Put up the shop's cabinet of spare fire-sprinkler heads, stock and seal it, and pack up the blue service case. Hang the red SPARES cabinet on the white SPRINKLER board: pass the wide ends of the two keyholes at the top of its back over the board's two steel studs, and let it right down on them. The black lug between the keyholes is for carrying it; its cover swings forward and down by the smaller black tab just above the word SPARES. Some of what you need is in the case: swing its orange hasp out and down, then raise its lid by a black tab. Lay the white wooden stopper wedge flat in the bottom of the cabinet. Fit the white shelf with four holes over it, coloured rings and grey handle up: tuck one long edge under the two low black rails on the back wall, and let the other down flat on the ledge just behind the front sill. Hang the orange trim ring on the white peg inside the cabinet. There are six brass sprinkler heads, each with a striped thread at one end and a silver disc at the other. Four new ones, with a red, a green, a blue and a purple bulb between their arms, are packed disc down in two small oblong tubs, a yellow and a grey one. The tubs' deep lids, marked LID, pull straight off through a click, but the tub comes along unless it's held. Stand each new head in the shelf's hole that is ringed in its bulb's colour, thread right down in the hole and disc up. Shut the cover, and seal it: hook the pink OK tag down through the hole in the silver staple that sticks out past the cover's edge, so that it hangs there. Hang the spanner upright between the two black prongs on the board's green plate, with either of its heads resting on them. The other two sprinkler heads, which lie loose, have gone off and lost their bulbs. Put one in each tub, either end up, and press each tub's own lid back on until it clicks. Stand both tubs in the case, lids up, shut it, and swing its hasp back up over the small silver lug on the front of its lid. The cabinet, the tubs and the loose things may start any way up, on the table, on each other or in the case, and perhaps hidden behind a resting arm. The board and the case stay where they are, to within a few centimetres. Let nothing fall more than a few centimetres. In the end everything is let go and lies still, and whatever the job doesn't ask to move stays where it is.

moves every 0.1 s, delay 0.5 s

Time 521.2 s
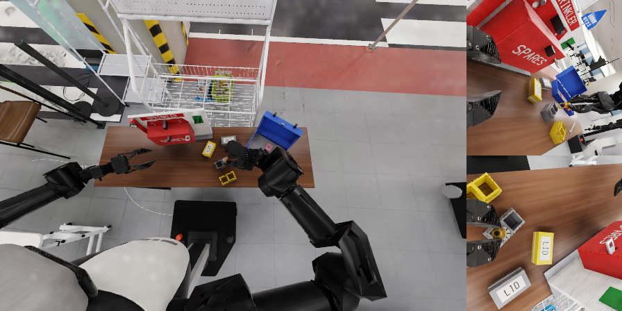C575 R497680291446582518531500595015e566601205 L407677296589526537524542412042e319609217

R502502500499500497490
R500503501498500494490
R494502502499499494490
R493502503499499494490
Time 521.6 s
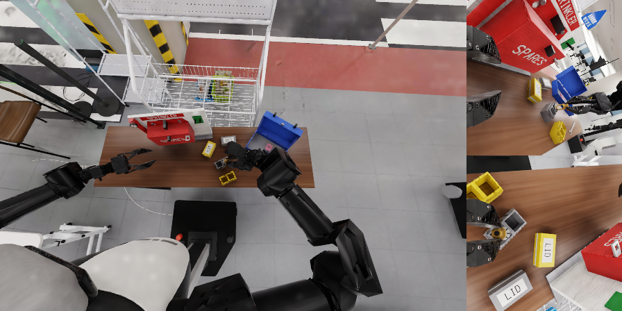C575 R498681291446582518531500595015e565602206 L407677296589526537524542412042e319609217

R495500501499500497490
R497497501
R501498501
R501499502
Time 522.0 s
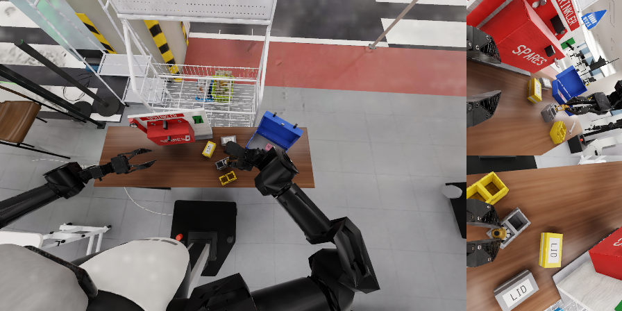C575 R498683291452586516531500595015e565603207 L407677296589526537524542412042e319609217

R501499502
R501498502
R501499502
hold
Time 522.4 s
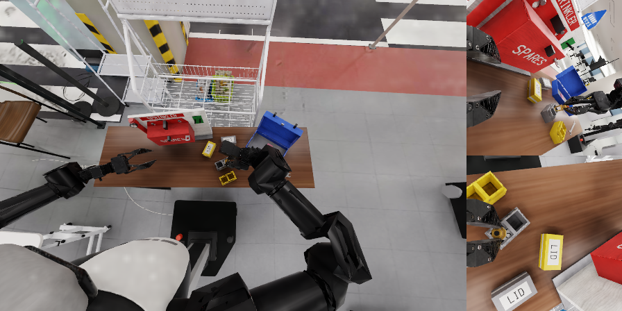C575 R497683290454587514530500595015e564605210 L407677296589526537524542412042e319609217

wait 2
R497503501497500492490
R493506502495500484490
R483504502496498486490
R486506502496498488490
R492510501497499493490
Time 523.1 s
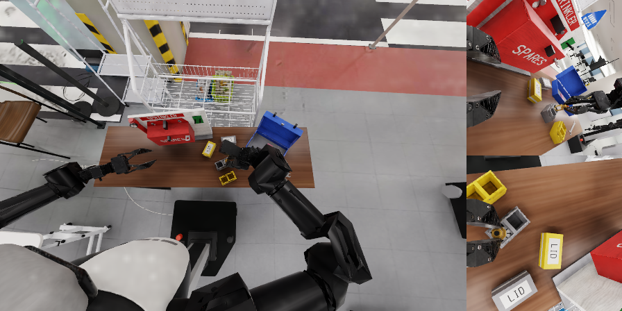C575 R497683291454587515531500595015e562606212 L407677296589526537524542412042e319609217

R495512501
R501509500
R499505498
R498502498500499500514
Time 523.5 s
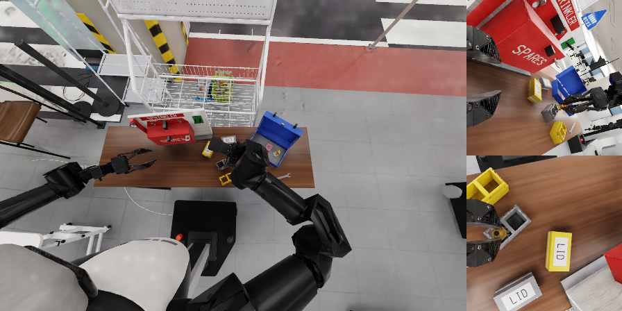C575 R495686292474596509531500595015e557609221 L407677296589526537524542412042e319609217

R499502498500499500512
R499502498500499500510
R500502498
hold
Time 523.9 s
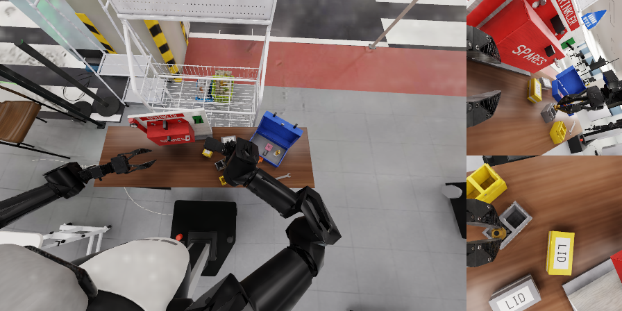C575 R495689292476597508531500595015e554610225 L407677296589526537524542412042e319609217

hold
hold
hold
R501488500
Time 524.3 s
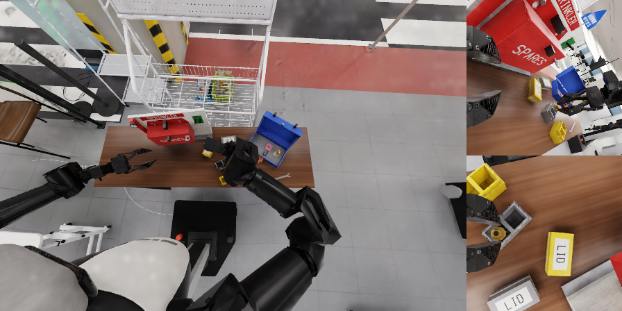C575 R494689292476597508530500595025e554610225 L407677296589526537524542412042e319609217

R503477499
R503470501
R503469502
R501481502
R501493502
hold
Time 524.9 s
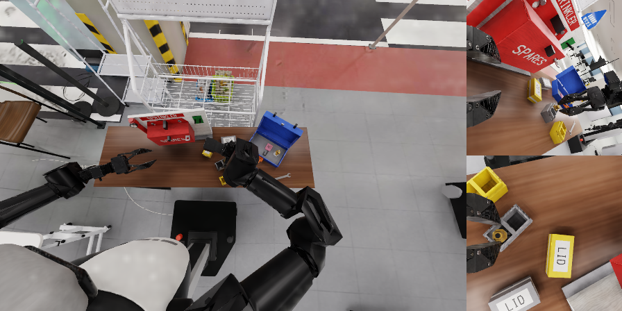C575 R495686291476597507530500595025e555609225 L407677296589526537524542412042e319609217

hold
hold
hold
R514498503499504499506
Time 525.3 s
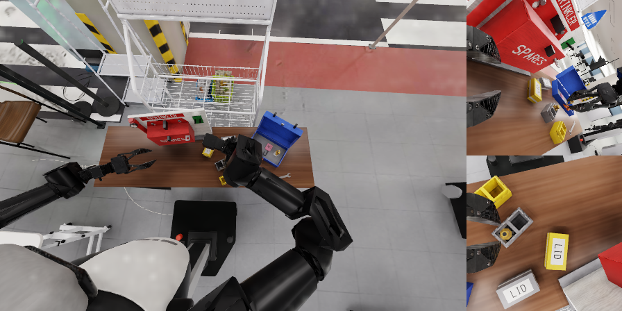C575 R496678291476597508530500595025e557605225 L407677296589526537524542412042e319609217

R529498506498507498506
R538498509498509497505
R524498506499505498500
R523498506499505498500
R530498507499507497500
R538498508498508497500
R524499504498505498500
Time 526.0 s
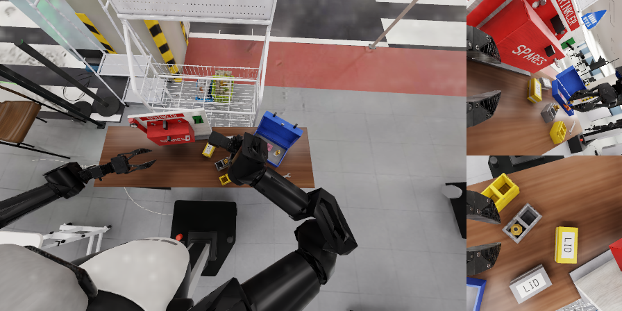C575 R505678293479597507537501593030e558603224 L407677296589526537524542412042e319609217

R524499505499505497500
R530499506498507497500
R538498508498508497500
R525499505499505498500
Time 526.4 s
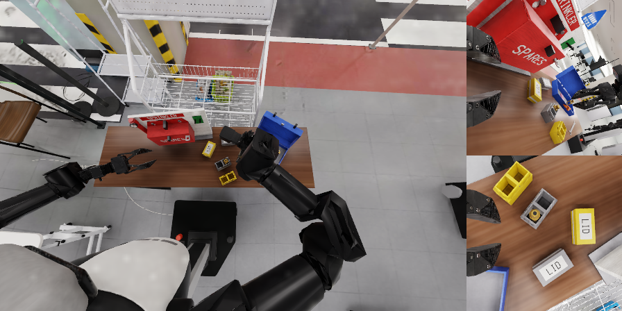C575 R516677295483598507545502589031e560600222 L407677296589526537524542412042e319609217

R524499505499506498500
R530499506498507497500
R537498508498508496500
R524499505499505498500
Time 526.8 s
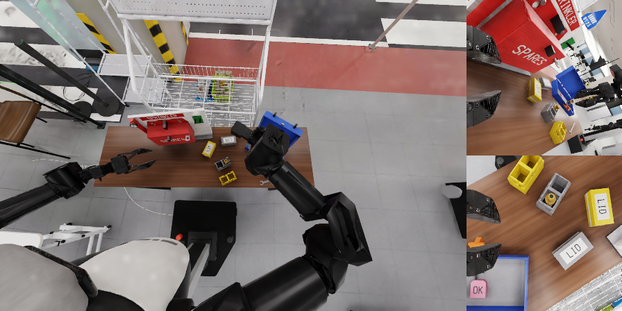C575 R528677298487599506553502585031e561598222 L407677296589526537524542412042e319609217

R524499505499505498500
R531499506498507497500
R534498508499507497500
R521498506499505498500
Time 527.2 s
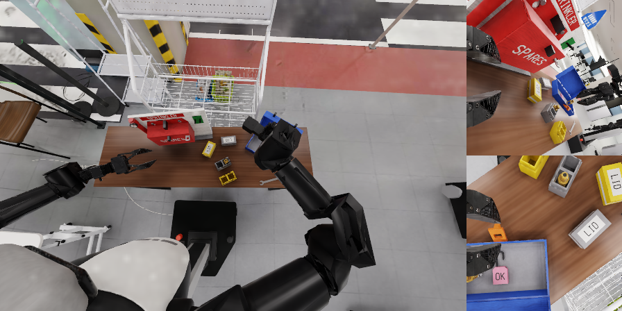C575 R538676299490599504560502580031e561596222 L407677296589526537524542412042e319609217

R518499504499504498500
R517500504499504499500
R518499504499504499500
R513499504499503499500
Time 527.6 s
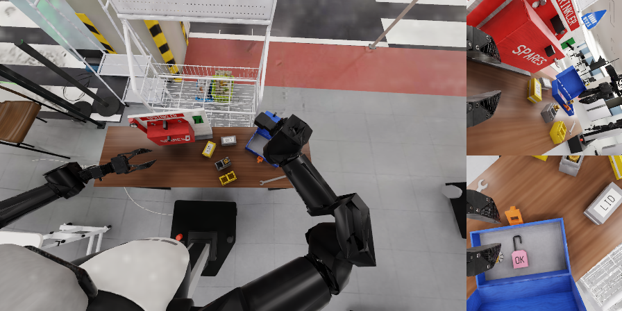C575 R552676302495600503567501574031e561595224 L407677296589526537524542412042e319609217

R510500503499502499500
R508500502
R507499502500501499500
R506499502500502499500
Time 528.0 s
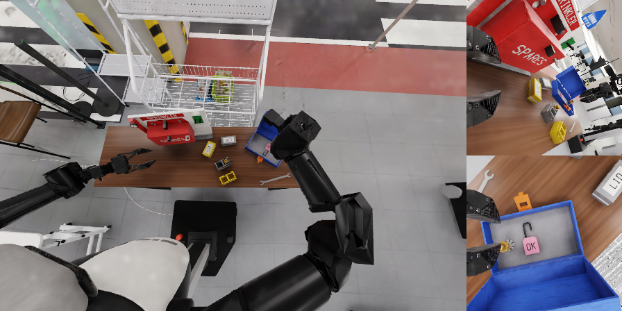C575 R559675303497600502572501569031e560594225 L407677296589526537524542412042e319609217

R506500502
R507500502499502499500
R504500502
hold
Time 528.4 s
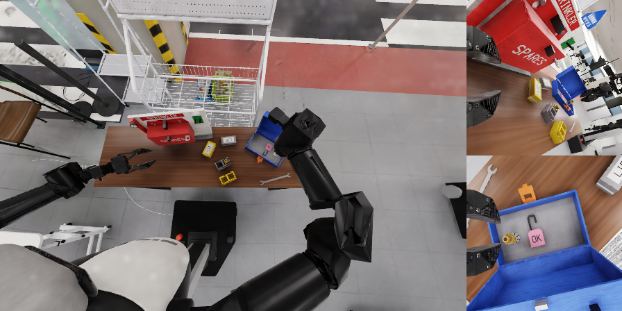C575 R563675304498600501574500568031e560594226 L407677296589526537524542412042e319609217

hold
hold
hold
R500511500
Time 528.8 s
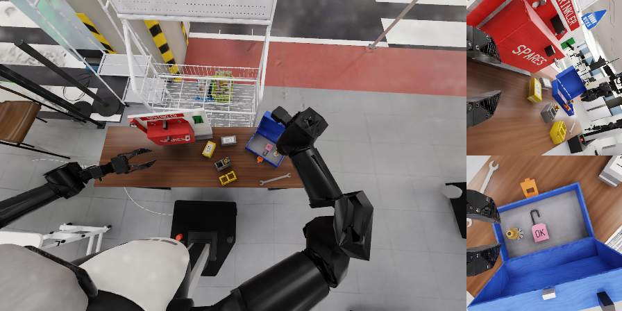C575 R566675305499600500575500566031e559594227 L407677296589526537524542412042e319609217

R500520500500499500500
R499523498
R499514499
R499510500
R500510501
R500511500
